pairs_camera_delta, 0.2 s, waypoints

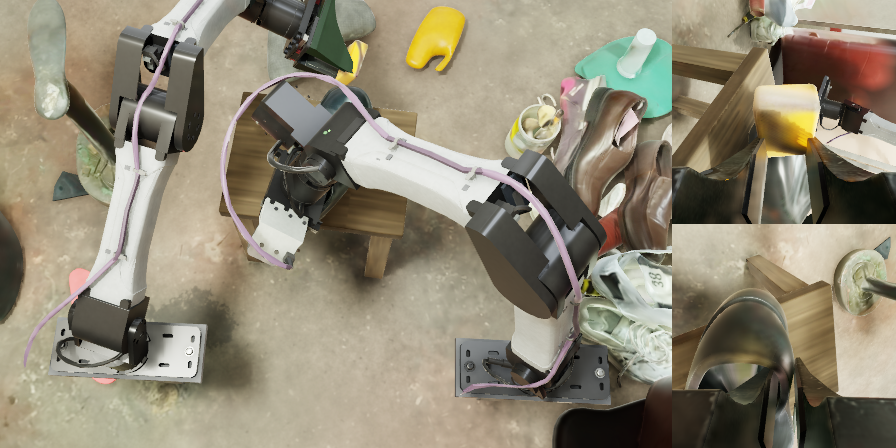R -79 -40 991, -47 40 79, -85 -44 -28, 13. L 12 -234 1058, 89 34 29, 35 -12 -93, 30. Camera 1292, 0 -30 -95

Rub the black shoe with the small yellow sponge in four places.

R: position x=+15 y=-1 z=+7 rotation rx=-0.9 ry=+4.0 rz=+2.1 grip=-13 | L: position x=-47 y=+16 z=-10 rotation rx=-2.2 ry=-3.8 rz=-1.9 grip=-12
